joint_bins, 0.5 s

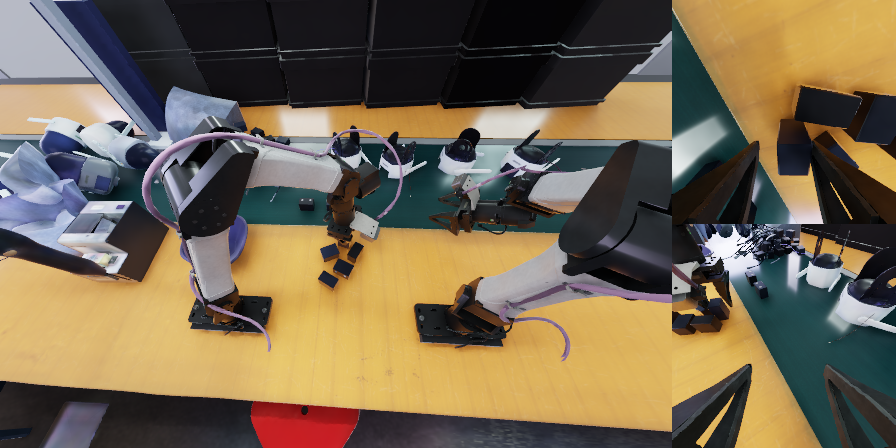R joints -28 88 42 -39 -59 -84, 279 -266 116, 45 74 -51, 85 -52 -1, 72. L joints -50 112 75 -49 4 59, 225 -8 48, -1 -9 -100, -95 32 -2, 51. Camera -93 -5 594, 54 5 -84, 5 -100 -3

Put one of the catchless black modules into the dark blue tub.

128 128 128 129 129 128 207 128 128 129 125 128 129 63
